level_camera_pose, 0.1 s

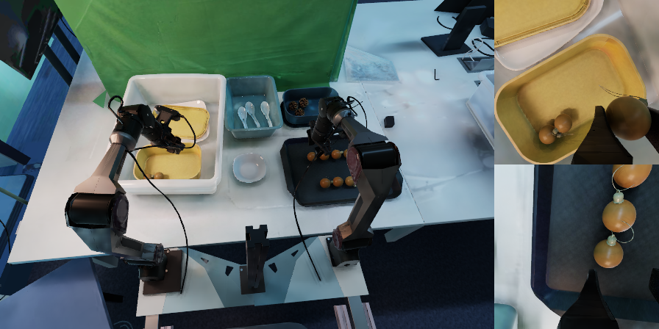R 250 809 545, 0 100 -2, 26 -1 -96, 52. L -247 713 487, 16 96 22, 90 -5 -43, 36. Camera 893, 0 86 51, 100 1 0
R563702386500600498526499404052 L438678372516596522590495457036

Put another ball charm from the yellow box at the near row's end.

R565702386500600498527498404052 L441678372516596523590496456025
